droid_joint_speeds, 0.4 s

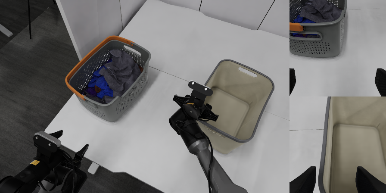R joints 47 115 -102 -49 61 69, 442 -40 250, 73 -12 -68, -12 -99 6, 50. L joints 6 -1 -28 -6 65 5, 107 299 255, 86 0 -51, -2 -100 -3, 100. Camera 5 -28 942, 46 23 -86, 45 -89 0

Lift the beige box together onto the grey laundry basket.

[0.03, 0.08, -0.05, -0.03, -0.01, 0.05, 0.50, 0.00, 0.00, 0.00, 0.00, 0.00, 0.00, 0.00]
